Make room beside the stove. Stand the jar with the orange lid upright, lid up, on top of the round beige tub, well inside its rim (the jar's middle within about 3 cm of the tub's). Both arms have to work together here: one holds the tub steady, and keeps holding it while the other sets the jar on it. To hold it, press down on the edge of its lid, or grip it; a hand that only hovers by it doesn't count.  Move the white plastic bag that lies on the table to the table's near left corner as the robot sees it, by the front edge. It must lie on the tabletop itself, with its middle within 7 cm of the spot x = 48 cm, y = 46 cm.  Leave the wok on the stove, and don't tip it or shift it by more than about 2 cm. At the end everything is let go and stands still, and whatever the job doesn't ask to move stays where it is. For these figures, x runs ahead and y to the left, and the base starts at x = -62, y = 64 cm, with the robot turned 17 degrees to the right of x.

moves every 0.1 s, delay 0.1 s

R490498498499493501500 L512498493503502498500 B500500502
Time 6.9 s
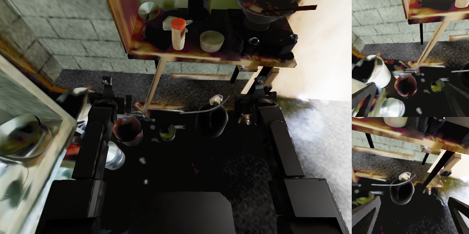C560 R573631352508553584599483501099e581607234 L436630351489551585599516503099e432608232

R480496495498485503500 L527494487506504496500
R479491495500483503500 L536496480506504495500
R484490494500483501500 L541494481506505494500
R481494492498483502500 L541491483507506494500
R479493492499483502500 L537490484508505495500
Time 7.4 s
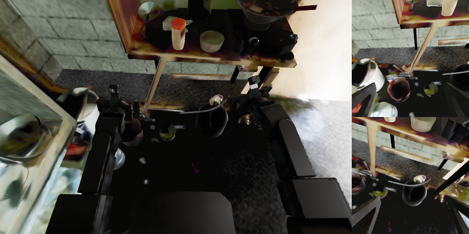C560 R562629350482555582596490528099e587606235 L446628345496543590599511499099e436609225

R480492494499483502500 L537492482507505495500
R480491495499483502500 L539492482506505494500
R481490498500483502500 L535492483506505495500
R482489500500483502500 L532491485506504496500
R485493499499485501500 L527493487505504496500
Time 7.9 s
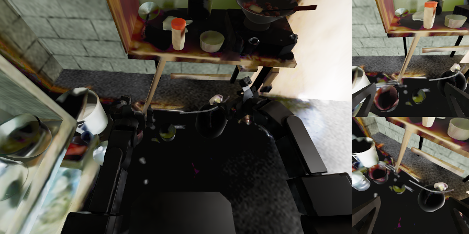C560 R549627345456555571584496555099e593603236 L460626337504533594600505494099e441610216

R488497499498487501500 L526493489504504496500
R490499499498489501500 L521494491503503497500
R493498501498491501500 L519494492503502497500
R500499502499495500500 L513495496502501498500e499500498
R505501504 L509496498e496500501
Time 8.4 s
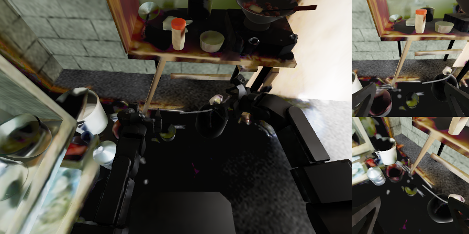C560 R539624342438553557568500574099e597600243 L469625332509527596600501491099e445610212

R507502503 L507495500
R506501503 L501495501
R506501503 L500495501
R506501503 L500495501
R504500503 L500497500
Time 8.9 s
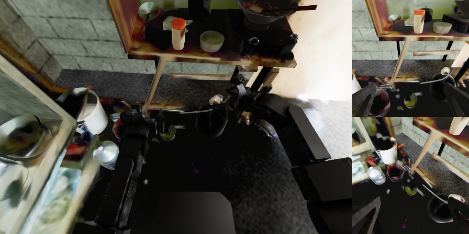C560 R539624343438554557567500574099e597599244 L471625332510527596599500490099e445610212

R502500502
hold
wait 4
B505499501
B510497501
B514496501
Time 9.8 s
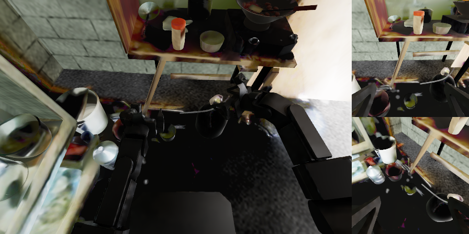C560 R540624343438554557567499574099e598599245 L471624332510526596599500489099e444610212

B518495501
B520495500
B520494500
B520494501
B520494501
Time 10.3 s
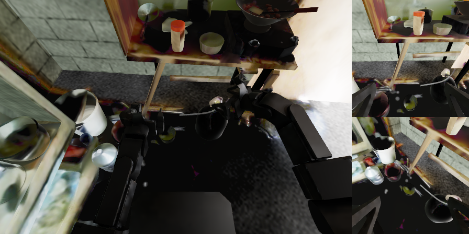C560 R540624343438554557567499574099e598599245 L471624332510526596599500489099e444610212

B520494500
B520494500
B520494501
B520494501
B520495500
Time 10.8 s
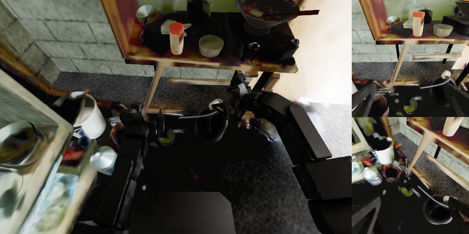C560 R540624343438554557567499574099e598599245 L471624332510526596599500489099e444610212

B520495500
B520495501
B520494501
B520494500
B520494500
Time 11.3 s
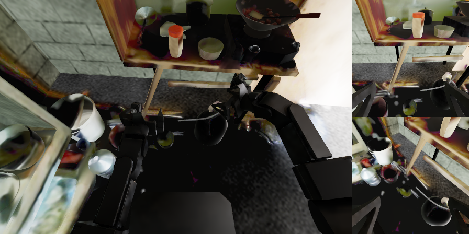C560 R540624343438554557567499574099e598599245 L471624332510526596599500489099e444610212

B520494501
B520494501
B520494500
B520494500
B520494501
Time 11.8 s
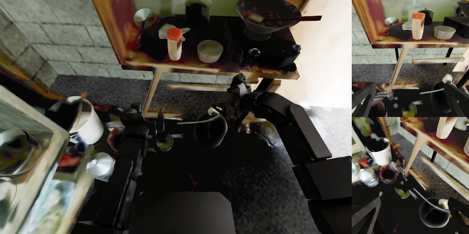C560 R540624343438554557567499574099e598599245 L471624332510526596599500489099e444610212

B520494501
B520494500
B520494500
B520494501
B520494501
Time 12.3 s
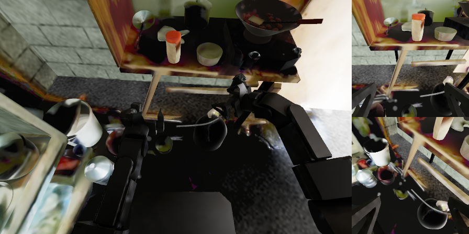C560 R540624343438554557567499574099e598599245 L471624332510526596599500489099e444610212

B520495500
B520495500
B520495501
B520494501
B520494500
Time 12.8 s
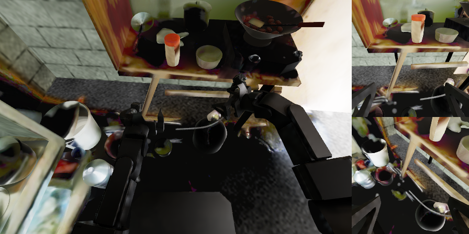C560 R540624343438554557567499574099e598599245 L471624332510526596599500489099e444610212

B520494500
B520494501
B520494501
B520494500
B520494500
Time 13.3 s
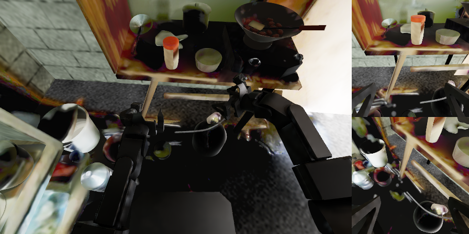C560 R540624343438554557567499574099e598599245 L471624332510526596599500489099e444610212

B520494501
B520494501
B520494500
B520494500
B520494501
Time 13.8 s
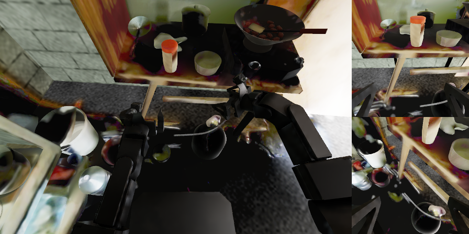C560 R540624343438554557567499574099e598599245 L471624332510526596599500489099e444610212

B520494501
B520494500
B520495500
B520495501
B520495501
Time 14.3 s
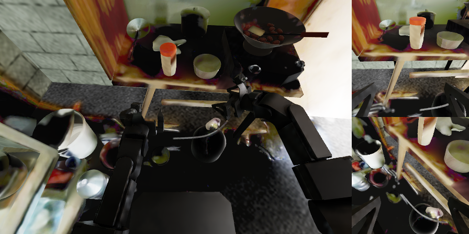C560 R540624343438554557567499574099e598599245 L471624332510526596599500489099e444610212

B520494500
B520494500
B520494501
B520494501
B520494500
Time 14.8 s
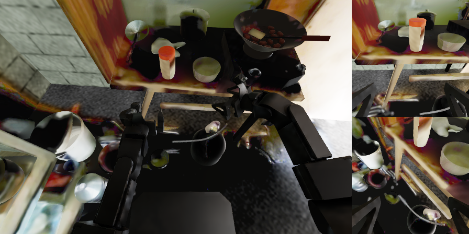C560 R540624343438554557567499574099e598599245 L471624332510526596599500489099e444610212

B519494500
B519494501
B520494501
B520494500
B520494500
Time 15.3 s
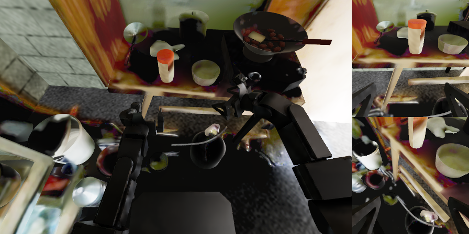C560 R540624343438554557567499574099e598599245 L471624332510526596599500489099e444610212

B520494501
B520494501
B520494500
B520495500
B520495501
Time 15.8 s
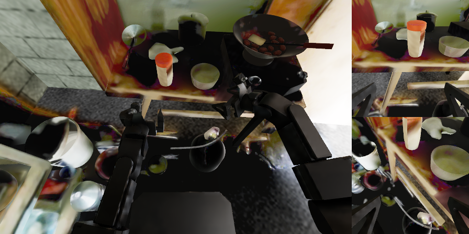C560 R540624343438554557567499574099e598599245 L471624332510526596599500489099e444610212

B520495501
B520494500
B520494500
B520494501
B520494501
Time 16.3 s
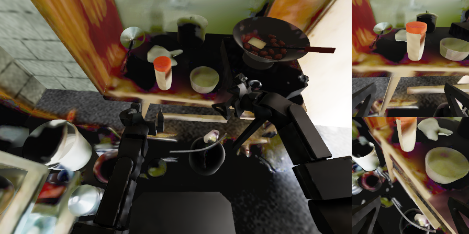C560 R540624343438554557567499574099e598599245 L471624332510526596599500489099e444610212

B520494500
B520494500
B520494501
B520494501
B520494500
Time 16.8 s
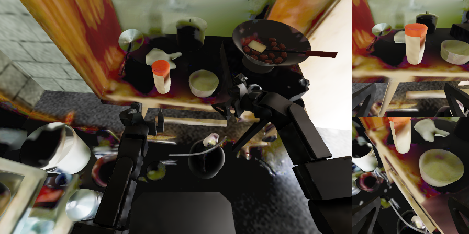C560 R540624343438554557567499574099e598599245 L471624332510526596599500489099e444610212

B520494500
B520494501
B520494500
B520494500
B520494501
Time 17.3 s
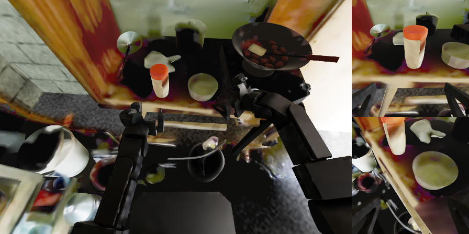C560 R540624343438554557567499574099e598599245 L471624332510526596599500489099e444610212

B520495501
B520495500
B520495500
B520494501
B520494501
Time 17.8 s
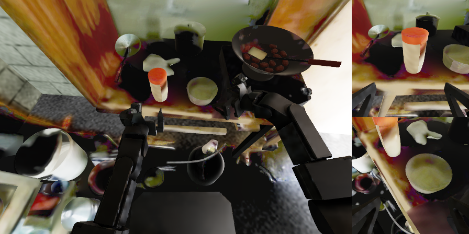C560 R540624343438554557567499574099e598599245 L471624332510526596599500489099e444610212

B520494500
B520494500
B520494501
B515495501
B510497500
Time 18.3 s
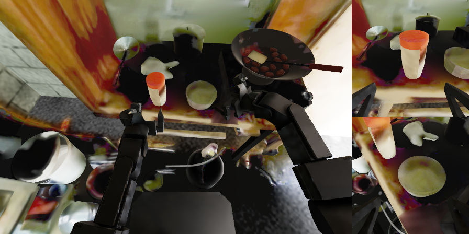C560 R540624343438554557567499574099e598599244 L471624332510526596599500489099e444610211

B505498500
hold
hold
hold
R492506509500507500460 L503504513500501500500
R485512518500514500460 L506509526
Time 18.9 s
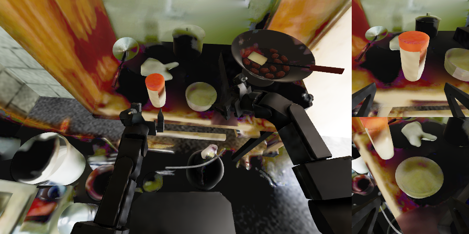C560 R540624343438554557567499574099e598599245 L471624332510526596599500489099e444610212

R471515518499515503460 L508512535500502500500
R467516516499514505460 L510516534
R477519512499511503460 L511519530
R483522507498509501468 L512517529497501499500
R488522502498506501487 L511514527e501498532
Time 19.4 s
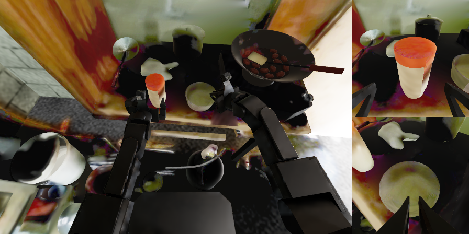C560 R535631354457554572585499552007e583605246 L473627348511524596599502488099e445611227

R487520497499502502500 L509512525e499497530
R492520493 L507511522
R494521491 L502511520
R494519491 L503509518
R494521489 L503507518
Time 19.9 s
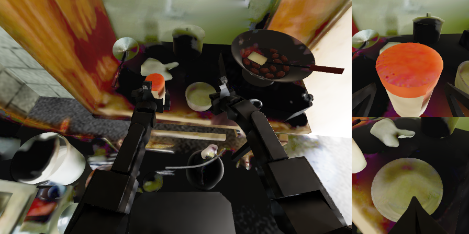C560 R534637355459552575588499548000e580606246 L476629359513525596599501487099e445610240

R494517489 L504506510
R494514489497500500500 L505505503
R494511490 L505505499499501499460
R493510491 L505506499499501499460
R493509491 L503506499499500499474
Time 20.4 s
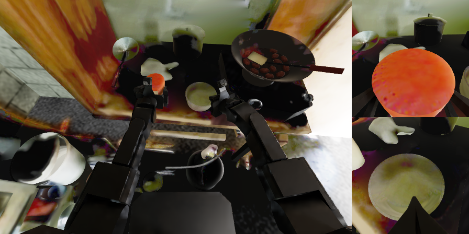C560 R534639355460553575588499548000e580606246 L476629363513524596599501486080e445609244

R493509491 L502507499498500500484
R493507493 L503507499498500500484
R494503497 L503506499498500500484
R497502498 L503499499
R499502498 L501491499
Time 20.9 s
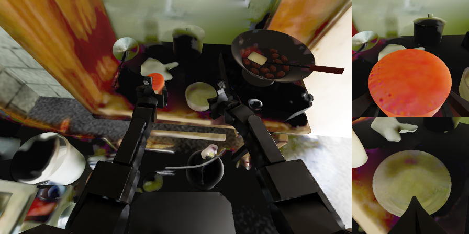C560 R532641353459553574588500548000e579606245 L477629364513525596599501487075e446609244

R500502499 L502477498
R500502499 L503468498e493499500
R500502499 L504463500504500499490e492499501
R500502499 L503459503507502500490
L495458506507500501490
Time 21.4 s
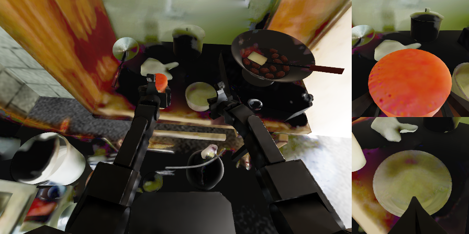C560 R532641353459553574588500548000e579606245 L480626361514532594599499486075e446609244

R500502499 L492463506506499501490
L493465506507500500490
L493467506506500501490
L492468506506499501490
L493468507507499501490
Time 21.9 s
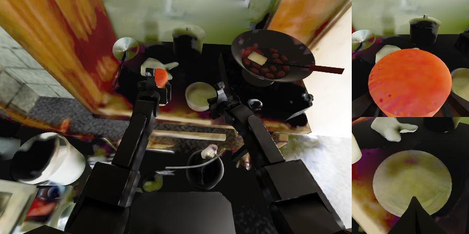C560 R532641353459553574588500548000e579606245 L481620361514532594599498486075e445609244

L494468507506500501490
L494469506506500501490e489497508
L493471506507500501490
L494475505506500501490
L494478505506500501490
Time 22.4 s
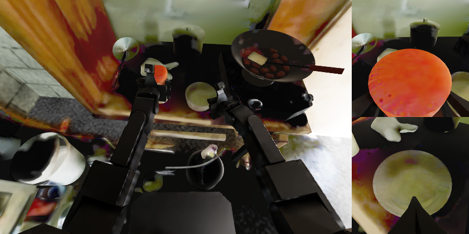C560 R532641353459553574588500548000e579606245 L480617362514531594599499486075e444608245

L495478505506500501490
L495478505506500501490
L495478505505500501490
L495482504504500500490
L497490502
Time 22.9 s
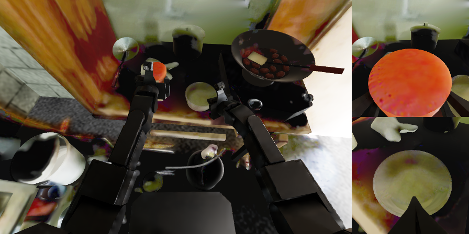C560 R532641353459553574588500548000e579606245 L479613363513528595599500486075e443608246

L498497500
hold
hold
R501502499 L513500500500507500490
R501503499 L527500500500515500490
R501504498 L533499502501518501490
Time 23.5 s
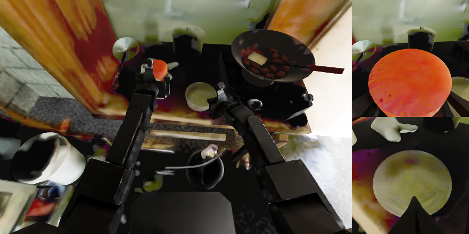C560 R532641353459553574588500548000e579606245 L481611363517527595598499483075e442608246

R501505498 L531502504500518501490
R501505498 L530507503499517501490
R501505498 L529508502499517502490
R501505498 L531508502498518501490
R501505498 L530507503498517501490
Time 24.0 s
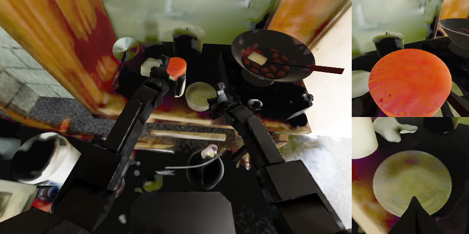C560 R532641353459552575588500548000e579606245 L500609363552524582585500447075e437604256

R501505498 L529507504499516502490
R501505498 L529508503499517501490
R501505498 L530509503498517501490
R501505498 L527510505498516502490
R501505498 L516509504497509501490
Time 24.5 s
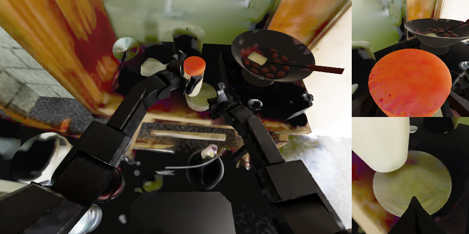C560 R532641353459552575588500548000e579606245 L517608363576524561563501422075e436597270

R501505498 L515509504497507501490
R501505498 L521508499497510500490
R501505498 L522504503498510500490
R501505498 L520502502498507499490
R501505498 L514508501498503499490
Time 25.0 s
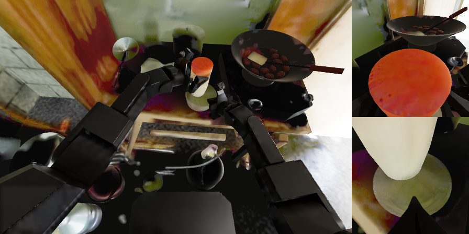C560 R532641353459552575588500548000e579606245 L524610364584526547548502412075e437591280

R501505498 L509513499
R501505498 L507514498
R501505498 L508510498
R501505498 L509508498
R501505498 L510508498
